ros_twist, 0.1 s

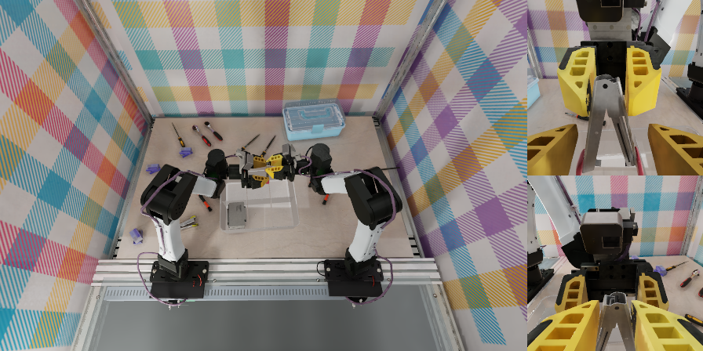R 320 -11 199, 1 100 0, 100 -1 -2, 26. L 317 1 170, -1 -100 -1, -100 1 3, 58. Camera -162 6 950, 51 0 -86, 0 -100 -1

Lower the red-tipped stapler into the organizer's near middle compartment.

right_twist: {linear: {x: -0.008, y: -0.002, z: -0.027}, angular: {x: -0.15, y: 0.07, z: 0.01}}
right_gripper: {position: 0.012}
left_twist: {linear: {x: -0.038, y: 0.127, z: -0.047}, angular: {x: 0.15, y: 0.18, z: -0.22}}
left_gripper: {position: 0.059}
